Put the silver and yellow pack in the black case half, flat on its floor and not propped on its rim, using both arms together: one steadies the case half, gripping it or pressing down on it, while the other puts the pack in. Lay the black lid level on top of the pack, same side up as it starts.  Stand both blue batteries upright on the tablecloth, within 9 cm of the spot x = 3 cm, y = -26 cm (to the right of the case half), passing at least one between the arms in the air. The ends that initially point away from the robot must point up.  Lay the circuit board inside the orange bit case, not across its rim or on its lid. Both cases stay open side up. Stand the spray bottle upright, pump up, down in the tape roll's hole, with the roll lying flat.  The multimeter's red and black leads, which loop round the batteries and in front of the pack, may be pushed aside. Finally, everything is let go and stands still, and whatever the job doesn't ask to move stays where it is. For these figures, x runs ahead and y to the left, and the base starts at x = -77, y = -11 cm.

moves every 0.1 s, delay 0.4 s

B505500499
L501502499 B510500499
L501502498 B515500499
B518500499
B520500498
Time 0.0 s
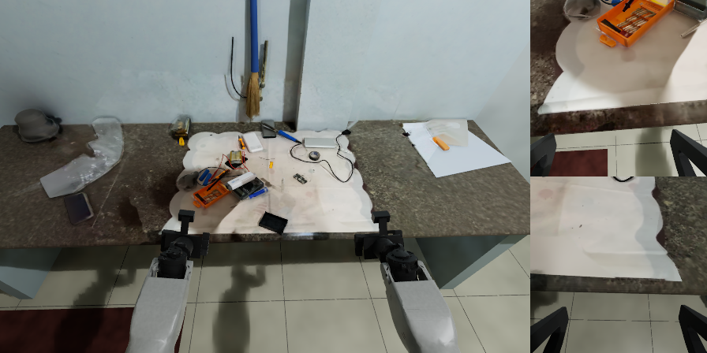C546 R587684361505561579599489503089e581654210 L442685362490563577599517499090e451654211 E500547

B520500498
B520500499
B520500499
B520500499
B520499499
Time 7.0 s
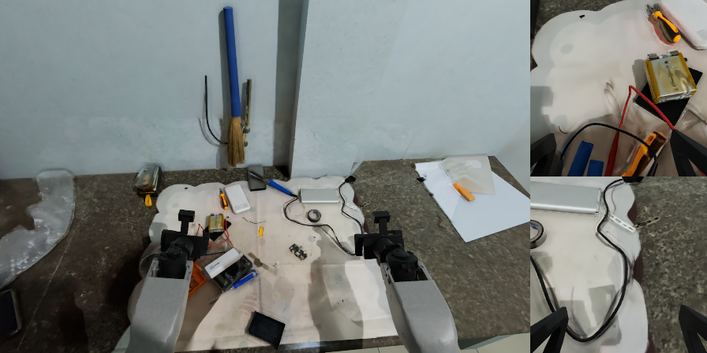C546 R585685365504561579599489503089e580655214 L440687366489563577599517500090e450655214 E500547

B520498498
B519498498
B519498498
B519499499
B520499499
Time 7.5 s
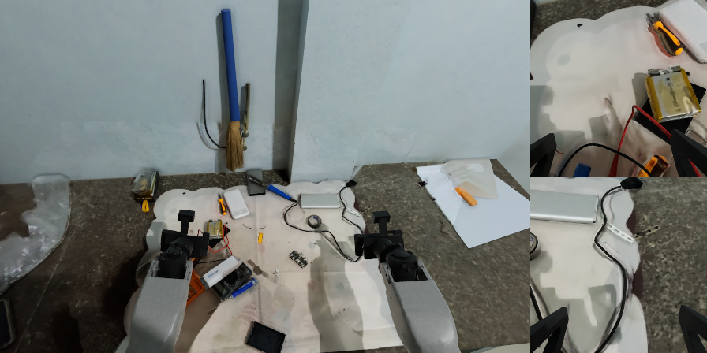C546 R584684363505561579599489502089e577655211 L439686365490563577599517499090e447654213 E500547

B520499499
B520499499
B520499499
B520499498
B515499499
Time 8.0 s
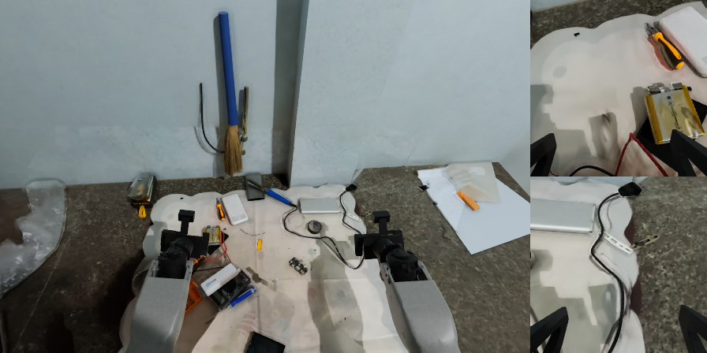C546 R586680366505561579599489503089e580650214 L441682367490563577599517499090e450650216 E500547

B510498499
B505498499
hold
hold
hold
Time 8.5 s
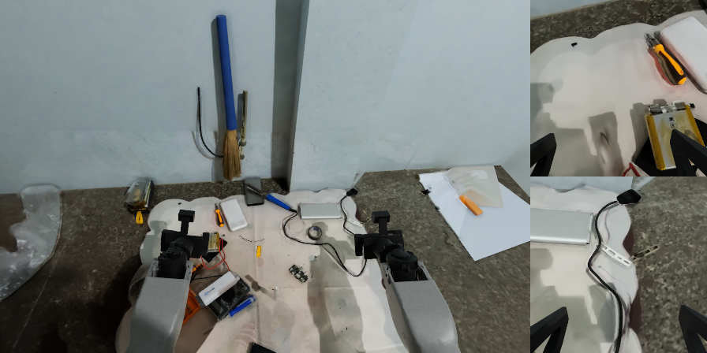C547 R585684360506561579599489501089e577655208 L440686363491563577599517498090e447654211 E500547

hold
R495496496498497500500 L501499500498501500500
R489494492496493499500 L502499499497501499500
R480488487493487498500 L503498498494502498500
R480485483490484497500 L505497498492504498500
R482482482490484496500 L505494500491504498500
R482481483491484496500 L504493500492504499500
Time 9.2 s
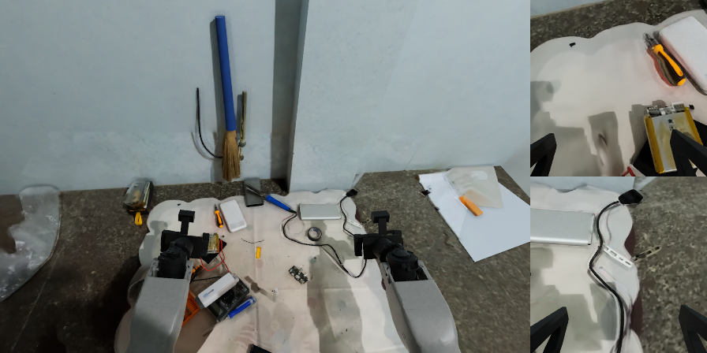C547 R581684360501563578599490507089e582655209 L440687361490564576599517499090e448655211 E500547

R478483483491483496500 L505494500492504498500
R479485481489483496500 L506495499491504498500
R490487489492490497500e601433538 L502494499494502499500
R488488484489487495500e608426552 L500489503
R494496485490489495500e592438546 L497494499496501500500
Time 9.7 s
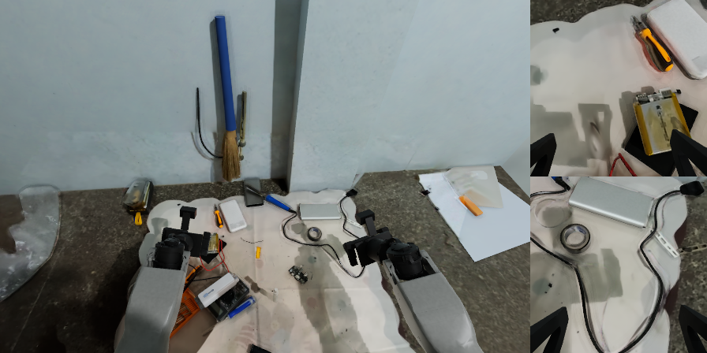C547 R567678350481575564592491538089e600650211 L444686360498575566599512490090e443653215 E500547

R486497476487485494500e591430555 L500496497492503500500
R493498478489487495500e576437548 L492497496493502501500e421467520
R489496475490489495493e564442544 L490496496492502501500e425464524
R485495473492491495493e550449540 L492496496491503501500e432463526
R478493472494492495500e536458536 L493495497491503501500e441463527
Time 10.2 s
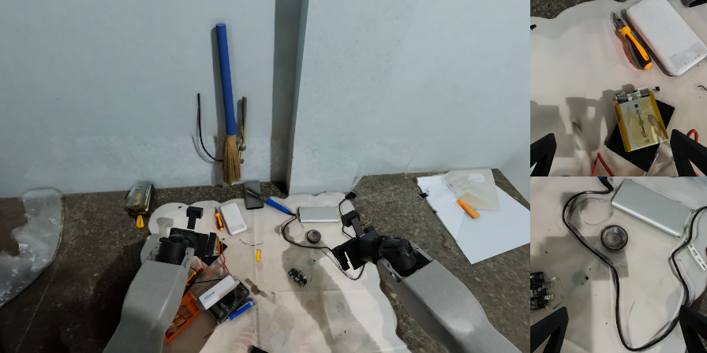C546 R558677349474579555586493551089e623638223 L448688361503579561599507487090e431648220 E500547

R483491481496494497500e523469527 L491493500494502501500e455469523
R480491485498495498493e510481521 L489492502495502501500e466473520
R475492487499496499493 L491492503496501501500
R470495484499495500500 L496493502495502501500
R476498486498496501500 L502496499496502500500e480479516
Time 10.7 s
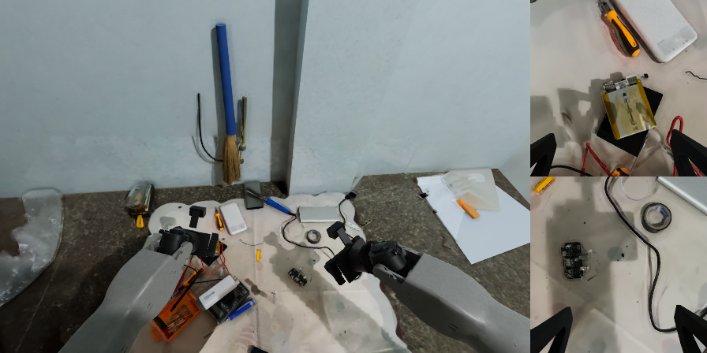C546 R551678338472586542579495562082e639624235 L450688359506585553598503483090e411639227 E500547

R477499486498497500494e498493516 L501494500497499500500
R474498485498496499494e497493519 L493489504498495502500
R470496485498495500500 L503493499495495500500e494489512
R478493493 L509497497496498499500e491487513
R475497488499497500492e493496517 L505492500498495500491
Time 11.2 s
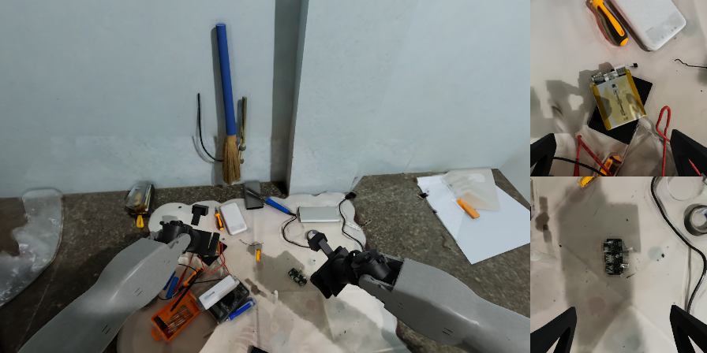C546 R538679328470588536574497568073e640621243 L449687358508589545598502481090e399630235 E500547

R472502482497495499492e492495520 L498489502498490502491
R467499482497494500500 L508491498497489499495e509503505
R476493495500497501500 L519497494497495497500e501496508
R478506497500498501500 L515501494496493499494
R479518496e487497520 L502496502497487502494
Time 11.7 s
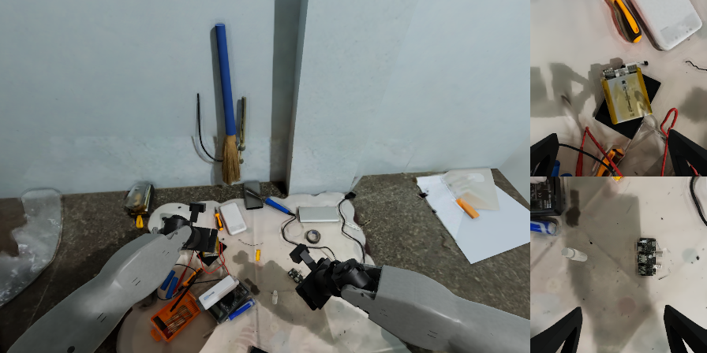C546 R526681318470591529568500573061e636621250 L446683359500591541600503494080e398628239 E500547

R482519497499499499500e490492524 L505497503498488500500e464447545
R489510504 L507505505498496499500e467449543
R493499516 L489505513500496502500e474458535
R495501510e498487518 L484507517501496502500e483468528
R497506503e500484519 L487508515501497502500e492479520
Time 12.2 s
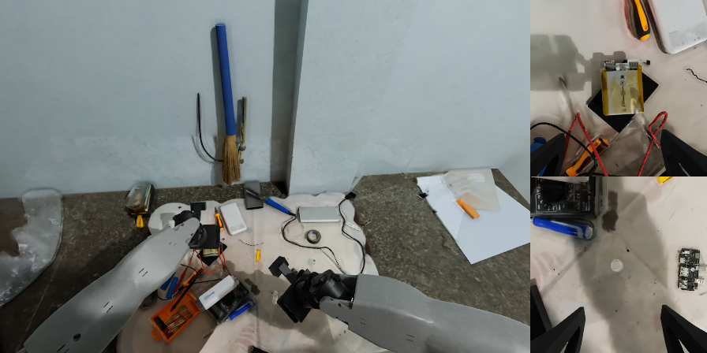C546 R516688312469592524565502576061e631621257 L458687354499594533600498508074e400627244 E500547

R498504503 L493505511
R499495512 L498501506
R499495507e501486514 L501504502
R499498500e502483516 L501506501e499492507
R500495503 L501507502e498491509
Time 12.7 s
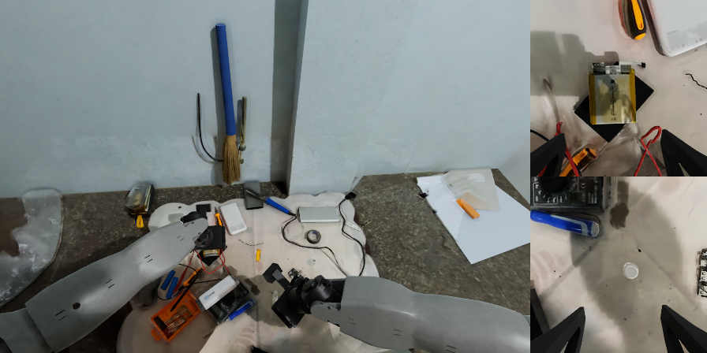C546 R513691315468591525565501576061e630618264 L454690359495594534599501512074e394616254 E500547

R500491509 L500503504
R499495505 L496498510
Re501489508 L498499506
R500501496e502490508
R500496502 L501498501
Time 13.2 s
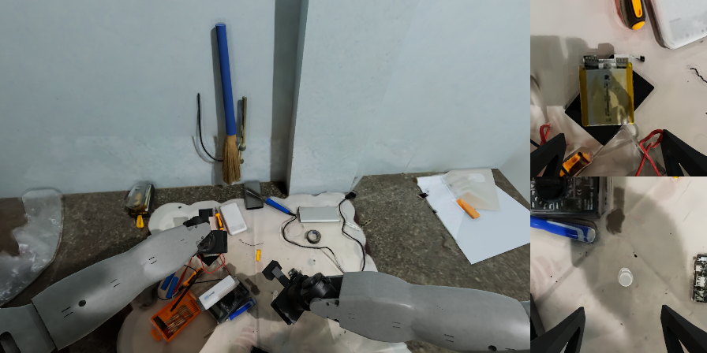C546 R513689318468591527566500575061e630614269 L456695358496594533599500511074e394615256 E500547

R500492508 L502498501
R501498500 L502498500
R501501496 L501499500
R500500497
hold
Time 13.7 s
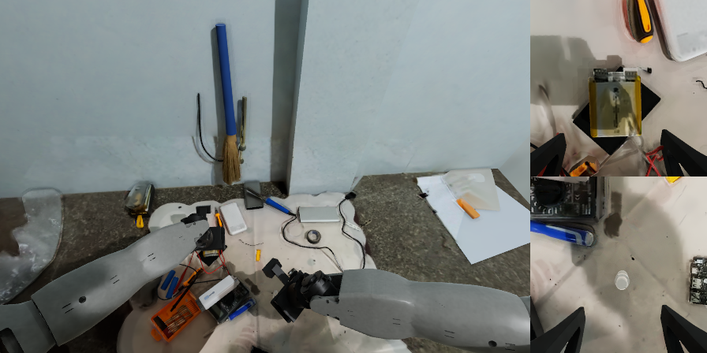C546 R513689318468591528566500575061e630613270 L454695360496594534599501511074e394615257 E500547

L500498500
L500498500
L500498500
L500498500
L500498500
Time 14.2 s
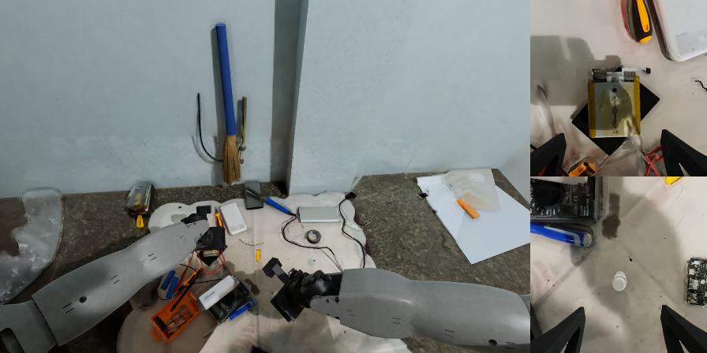C546 R513690317468591527565500576061e630612271 L454695360496594534599500511074e394615257 E500547

hold
L500498500
L500498500
L500498500
L500498500
L500498500
L500498500
L500498500
L500498500
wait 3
R498504502500499501493 L500502502
R496510503500499501493 L500505504
R493519506500500500486 L500512508500499500500
R488523507500500500490 L500517510
R487521506500499500489 L501517507
R490518502500499500494 L502514504
R494512502500500500495 L501509501
R496507501 L500506500e501495505
R498503500500500500472 L500502500500499500467e499494504
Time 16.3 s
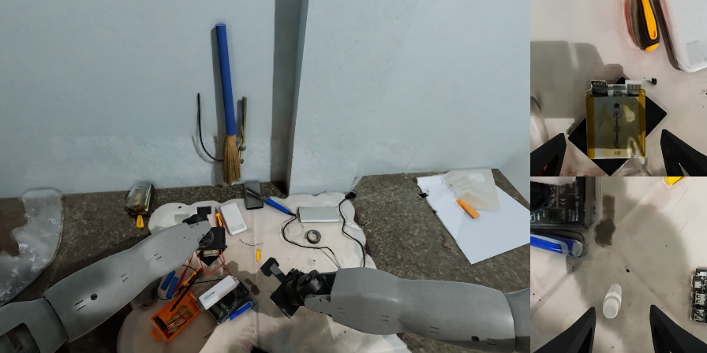C546 R510698321468591527565500576041e626614272 L454702363495594534599501512074e397617258 E500547

R499501499500499500472 L498498501500499500467
R499500498500499500485 L497496503501499500480
R500499499500500500495 L498496502500500500490
R500499500500500500495 L499496502500500500490
R500499500500500500495 L498496502500500500490
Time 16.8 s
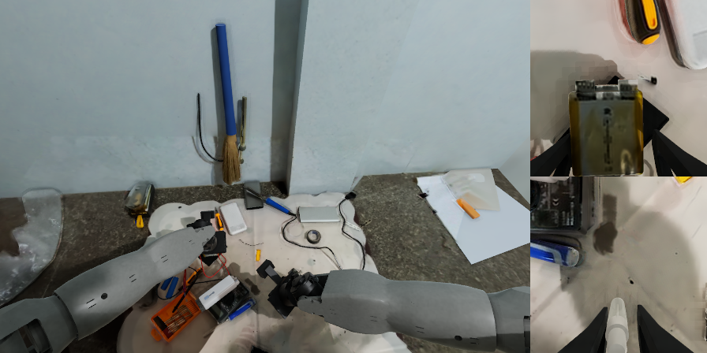C546 R508702321467590527565501576014e622616273 L455706363495594533599501512051e399617260 E500547

R500488499500500500504 L499492502
R500477500 L499489501
R505462509 L496479506
R511454518500502500500 L494470511
R522466533501504499500 L494464512
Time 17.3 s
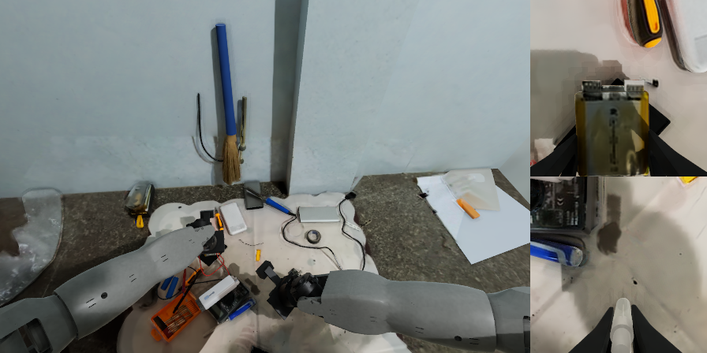C546 R508702321467591527565500576014e623615273 L455706363495594534599501512051e399617260 E500547

R525482537502505500500 L496463508
R525495532500505499500 L498466503
R516498518499503499500e505485508 L498480499e490484504
R514496520500503500500e504484510 L497485500e490484505
R516491529501503501500 L496483502
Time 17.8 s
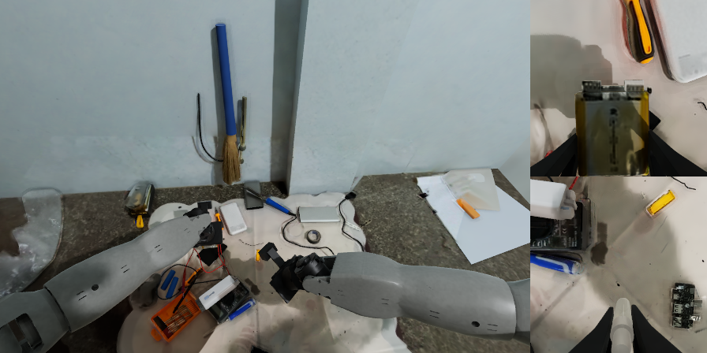C546 R512686330467590529568501574014e627611275 L454694366495594534599501513051e396614261 E500547

R520489538501505501500 L498479503
R517493527501504499500 L499485503
R517496523500503499500 L499492501e494487506
R516496524499503500500 L498497500e494486506
R521495532500504500500 L497495502
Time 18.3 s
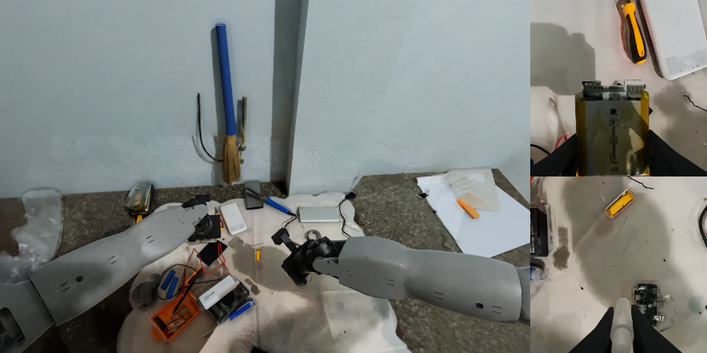C546 R520687341469590529572502570014e629606278 L454686365495594533599501512051e393609263 E500547

R515494524501503500500 L497492505
R513492524501503500500 L498495503
R516494526500503500500e500487509 Le496488505
R521495532500504500500e499486510 L499500498e495486507
R515492526501503500500 L499495502
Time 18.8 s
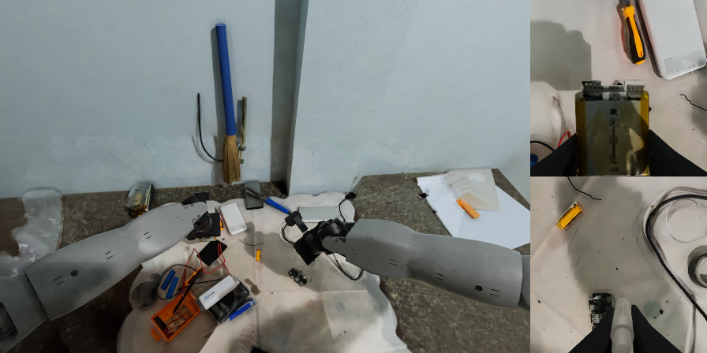C546 R529686354472591531576501565014e630602280 L454684366495594533599501513051e391605265 E500547

R513492526501503500500 L499492505
R514495526500504501500 L500497501
R519497529501505500500 L501502497e497487506
R514496523501503500500 L500502497e496486507
R506501515 L499495502
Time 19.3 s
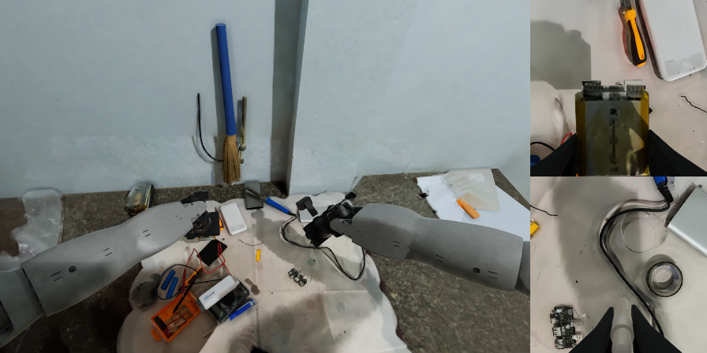C546 R536685365473591532579501561014e629599283 L453684367495594534599501513051e390603266 E500547

R501507510500500500500 L498492506
R501509508 L499498500
R501508506500501500500 L500503496
R501505506 L500502496e497487506
R500505503 Le497486507
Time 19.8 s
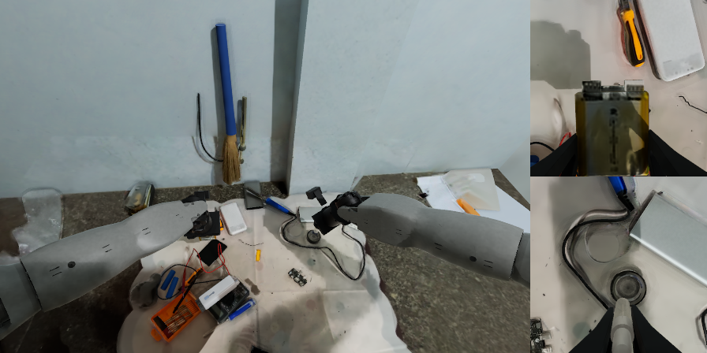C546 R544688375475591534582501557014e628598284 L453683367495594534599500513051e389600268 E500547

R499506500 L499493504
R498506499 L500492506
R498507498
R498505499 L501504495
R499502499 L501502497e499490504
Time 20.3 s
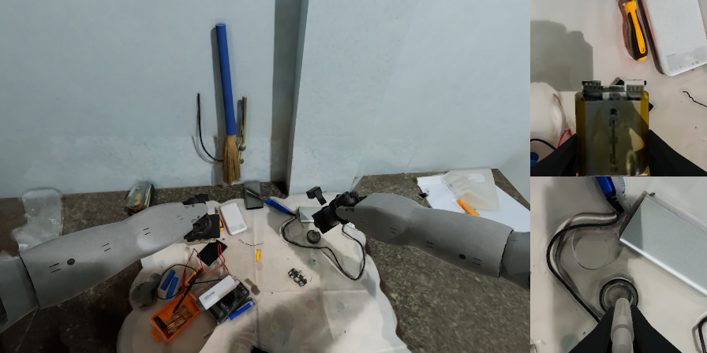C546 R545691378476591535583500556014e626599286 L453684366495594534599501513051e389598269 E500547

Le499491504
R498498500 L499493504
R499498500 L499494504
R499498500 L499500498
R499498500 L500503496
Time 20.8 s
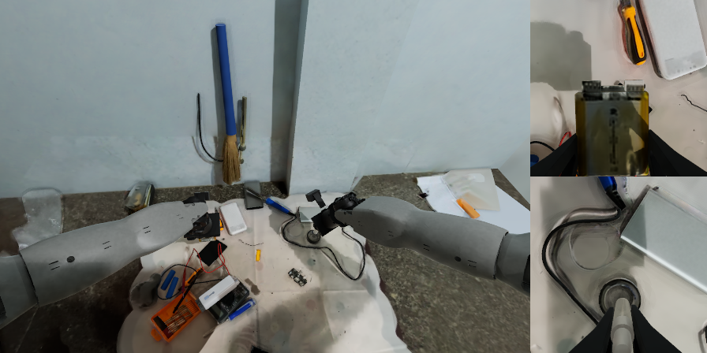C546 R545694377476591535583500556014e625600286 L454686365495594532599501512051e389597270 E500547

R499498500 L500500498
R499498500
R499498499 L500497501
R500498500 L500497501
R500498500
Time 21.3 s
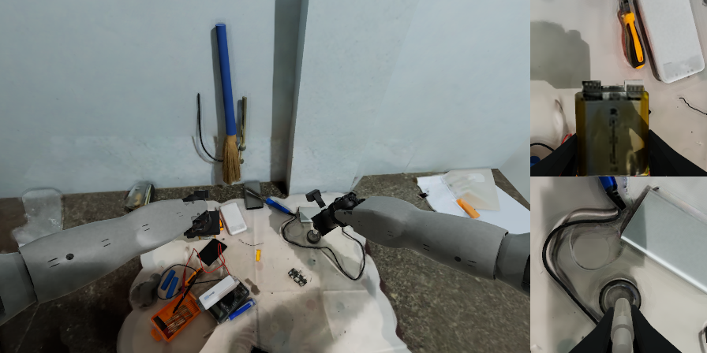C546 R545694377476591535583501556014e625600286 L453685365495594533599501512051e388596270 E500547

R500498500
hold
R500498500
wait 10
R500498500
R500500499
R500501499
R499503499
R499505499
R499505499
R499505499
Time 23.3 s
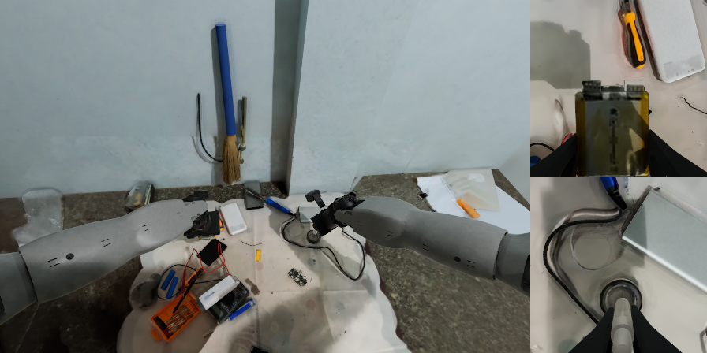C546 R544694377476591535583501556014e625600286 L453684366495594534599501512051e388596270 E500547

R500505500
R500504500
R499505500e497505497
R499505500e496506496
R499506498
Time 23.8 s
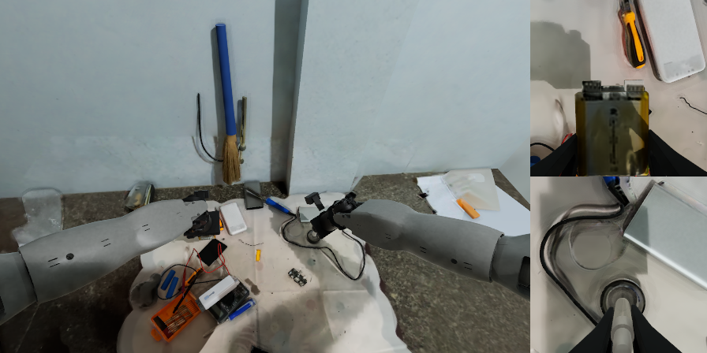C546 R544697377476591535583501556014e624602285 L453684366495594534599501512051e388596270 E500547

R499505498
R500505499
R500505500
R499505500
R499504500
